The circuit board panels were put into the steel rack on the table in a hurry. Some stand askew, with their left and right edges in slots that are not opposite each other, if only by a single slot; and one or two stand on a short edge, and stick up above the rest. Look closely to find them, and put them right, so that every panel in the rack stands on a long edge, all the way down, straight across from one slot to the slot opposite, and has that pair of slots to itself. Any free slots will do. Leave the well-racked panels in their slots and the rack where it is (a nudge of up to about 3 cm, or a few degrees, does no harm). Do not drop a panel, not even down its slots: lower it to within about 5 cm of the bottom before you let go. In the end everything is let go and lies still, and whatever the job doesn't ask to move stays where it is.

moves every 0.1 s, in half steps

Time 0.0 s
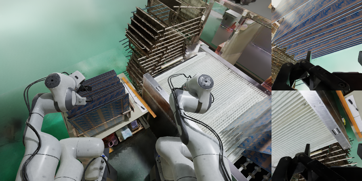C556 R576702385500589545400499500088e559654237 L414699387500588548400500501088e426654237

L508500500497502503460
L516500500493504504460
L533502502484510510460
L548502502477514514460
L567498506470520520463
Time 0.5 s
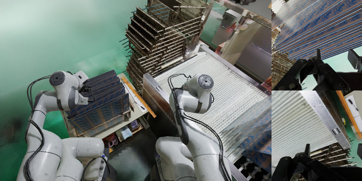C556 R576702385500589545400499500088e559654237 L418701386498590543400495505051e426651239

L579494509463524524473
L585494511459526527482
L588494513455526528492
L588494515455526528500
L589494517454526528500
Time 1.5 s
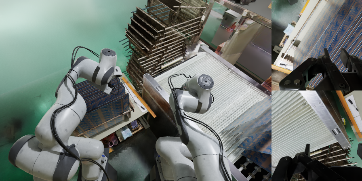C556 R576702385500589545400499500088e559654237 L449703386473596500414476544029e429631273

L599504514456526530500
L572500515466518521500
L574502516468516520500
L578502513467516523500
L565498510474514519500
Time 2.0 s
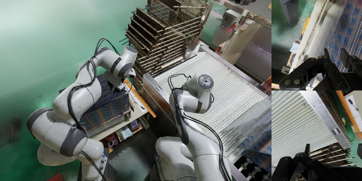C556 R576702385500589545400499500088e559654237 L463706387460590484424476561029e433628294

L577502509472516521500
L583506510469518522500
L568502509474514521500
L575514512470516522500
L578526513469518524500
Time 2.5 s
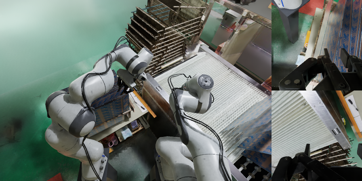C556 R576702385500589545400499500088e559654237 L475709386447581475434479573029e439630313

L561520513474514519500
L553542513474514519500
L541556514474514519500
L532562513476514519500
L528570512476514519500
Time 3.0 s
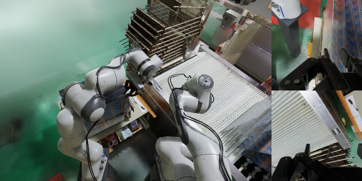C556 R576702385500589545400499500088e559654237 L482720387436570469444485581029e447637330

L521566511477514516500
L517558510481512515500
L513536509486510512500
L503524505490508509500
L497516503493506506500
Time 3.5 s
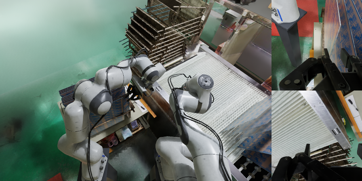C556 R576702385500589545400499500088e559654237 L484731387430562466449489585029e452644339

L492512502495506503500
L492510500495506503500
L490506501495506503500
L487506499497506503500
L483506498497506503500
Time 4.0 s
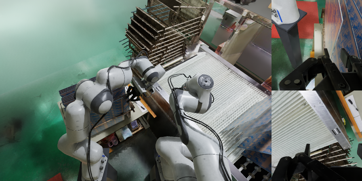C556 R576702385500589545400499500088e559654237 L483734387429561465449491586029e452645341

L481506497499506502500
L479508497
L482506501
L484504502
L489500505
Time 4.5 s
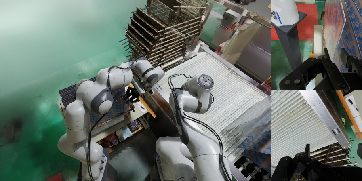C556 R576702385500589545400499500088e559654237 L481736386427559464450491586029e452645341

L489498505
L491496506
L491496506
L491496504
L492494502
L494496500
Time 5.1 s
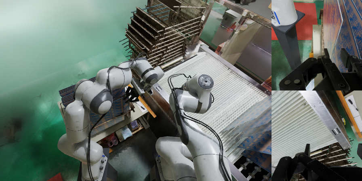C556 R576702385500589545400499500088e559654237 L480736386427560466451491587029e452645340

L498496499
hold
hold
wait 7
L493504498498498499500
L486506495495498497500
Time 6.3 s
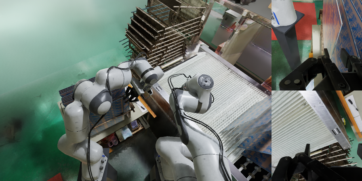C556 R576702385500589545400499500088e559654237 L480735386427560466452491587029e451644339

L477514489495498497500
L469520485
L466522480
L465522476
L469516475
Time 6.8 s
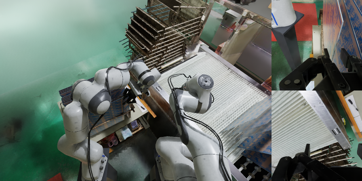C556 R576702385500589545400499500088e559654237 L475740385427559465452492587029e450643339

L471512476
L481506480500498498472
L488500485499498496472
L493496487499498496475
L497494488499498496485
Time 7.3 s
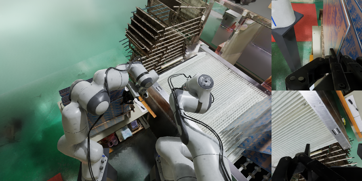C556 R576702385500589545400499500088e559654237 L472742384427559465452492587005e448642338

L498494490499498496494
L498494490
L498494490
L498494490
L498496492
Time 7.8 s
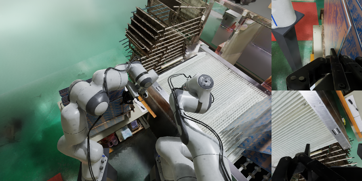C556 R576702385500589545400499500088e559654237 L472741383428560465451493587004e448641336

L499498496
L501500496
hold
L491490496500500498497
L483480496500500494497
L465464492501500487497
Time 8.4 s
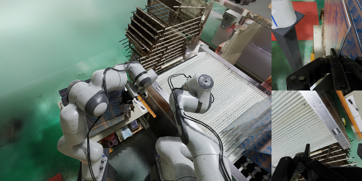C556 R576702385500589545400499500088e559654237 L470740383429561465451494587004e446639334

L450450492501500481497
L442440490503500479497
L439434489504500476497
L437432487506502476497
L437432487508502475497
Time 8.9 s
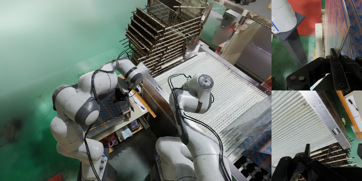C556 R576702385500589545400499500088e559654237 L460730382439570464450501587004e440632320

L435434490513504476497
L434434492514504476497
L432434492518504475497
L431432495520502474497
L431436495520502474497
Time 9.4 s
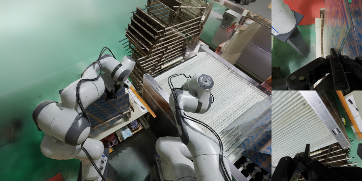C556 R576702385500589545400499500088e559654237 L448720380451581468450504586004e434628299

L433440494521502476497
L434446494523504476497
L436450493523504476497
L440456492521504478497
L446458491521502478497
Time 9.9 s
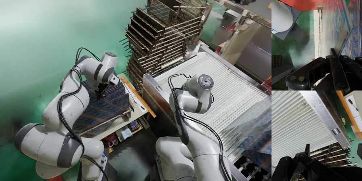C556 R576702385500589545400499500088e559654237 L436712377466591476450504587004e429629280

L452464489520502481497
L458468490518502481497
L469474493515502488497
L474474496514502488497
L477476500514502488497
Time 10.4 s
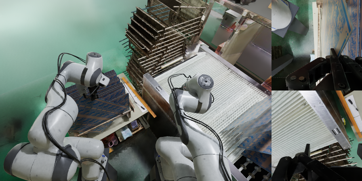C556 R576702385500589545400499500088e559654237 L429709373478596484451503587004e426633267

L482478502512500491497
L483476504512500491497
L485476506512500489497
L485474506514500488497
L483472504515500486497
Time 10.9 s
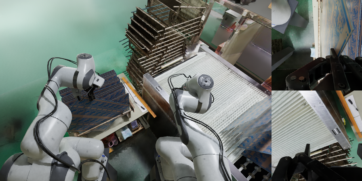C556 R576702385500589545400499500088e559654237 L427708372487599489452504587004e424636261

L483472504514498488497
L483472504514498488497
L487474507511498493497
L490476511508500498497
L493478512
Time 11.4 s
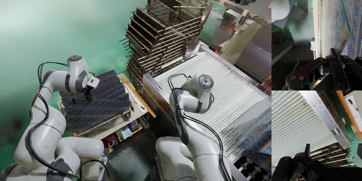C556 R576702385500589545400499500088e559654237 L426707371495600494452503588004e423639256

L493480514
L494480516
L494480516
L493480514
L493482512
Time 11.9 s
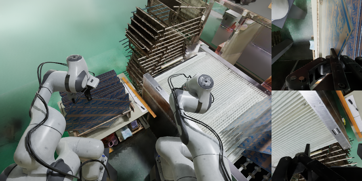C556 R576702385500589545400499500088e559654237 L426706372495600495452502588004e423639255

L494486508
L493490506
L494496501
L496500499
hold
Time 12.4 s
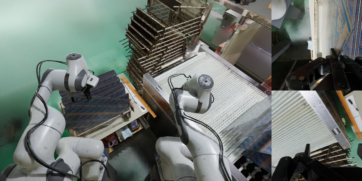C556 R576702385500589545400499500088e559654237 L425705373493600496452500588004e423639256

L499502496
L501502496
hold
hold
hold
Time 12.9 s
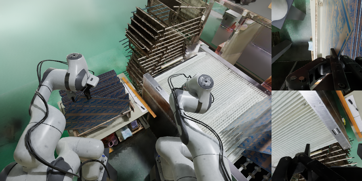C556 R576702385500589545400499500088e559654237 L425705373493600495451501587004e423638256

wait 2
L494506493
L487514489504502499497
L484522485
L483528484505504497497
L486530485505504497497
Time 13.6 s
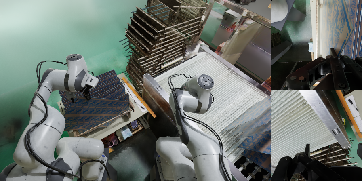C556 R576702385500589545400499500088e559654237 L423706371493600494451502587004e422639256

L491530490505504497497
L493526496507504496514
L496520501507504496511
L497516503507504496510
L496518501505504497500
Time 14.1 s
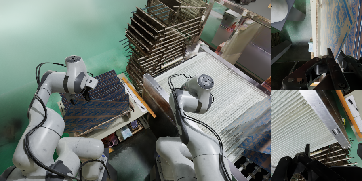C556 R576702385500589545400499500088e559654237 L423707370493600495451501587015e422640254

L496522501503504497500
L496524501503504497500
L496524499
L497520497
L497512497
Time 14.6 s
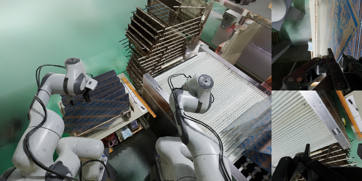C556 R576702385500589545400499500088e559654237 L422710371494600497452500588015e422640253

L499504496
hold
hold
L508506506499500502500
L515516511495500505500
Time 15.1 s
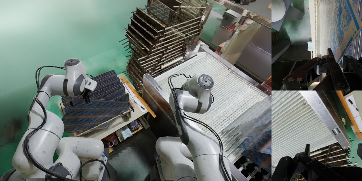C556 R576702385500589545400499500088e559654237 L422710370494600497453499588015e422641253

L532536519493500512500
L546550526488498517500
L556562533487498522500
L563568536483496523500
L566572539484496525500
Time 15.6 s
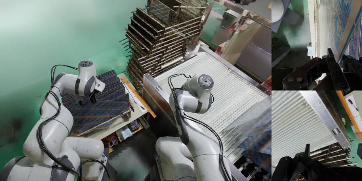C556 R576702385500589545400499500088e559654237 L429719373485599493454499589015e425636260

L566572539484496525500
L566568541484496525500
L567564545484496525500
L567560545485494522500
L568560547485494522500
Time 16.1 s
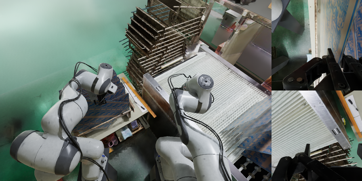C556 R576702385500589545400499500088e559654237 L437731378472595485453500588015e428630277

L560550541486496518500
L552542536489496515500
L540526527492496510486
L530512519496496507486
L524502514497496505489
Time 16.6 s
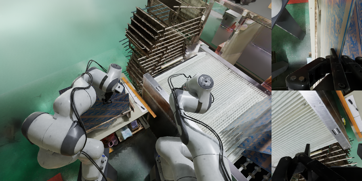C556 R576702385500589545400499500088e559654237 L442738382466592480452501588004e431628291

L521498509
L518498506
L518498506
L518498506
L514496505
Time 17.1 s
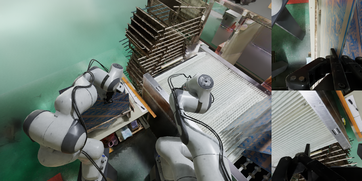C556 R576702385500589545400499500088e559654237 L444738383465592480451500587004e431628293

L509496502
L502496500
L495482495501500498497
L488470493503502495497
L483454488504502491497
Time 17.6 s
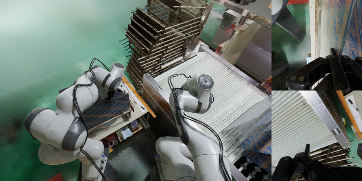C556 R576702385500589545400499500088e559654237 L445737384465591479451500587004e431628294

L478440485507502488497
L472424480510502481497
L471416474511502477497
L463408468512502474497
L460408463512504474497
